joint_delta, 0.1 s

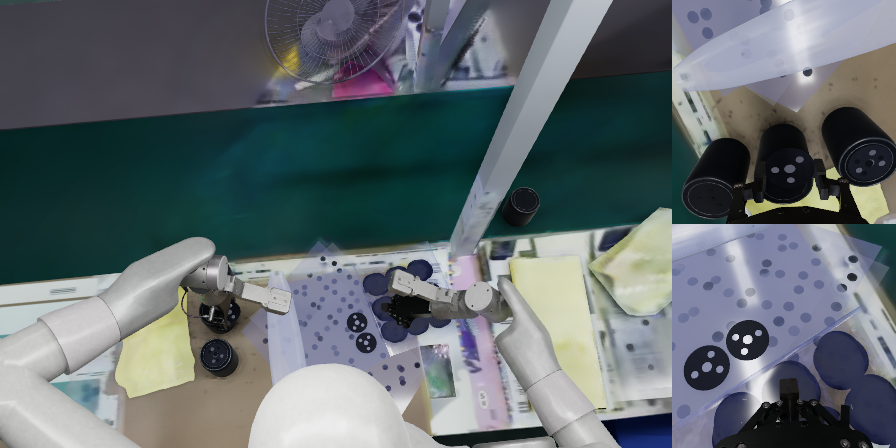R joints 1 41 -22 -96 6 17 55, 368 -124 25, 22 71 -67, 96 -29 0, 0. L joints -103 47 124 -106 -24 36 -56, 369 214 116, 0 -1 -100, -98 21 0, 45. Camera 33 -3 1293, 40 -2 -92, -9 -100 -2

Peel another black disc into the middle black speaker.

R500500499501499501500500 L501520500514515483486494
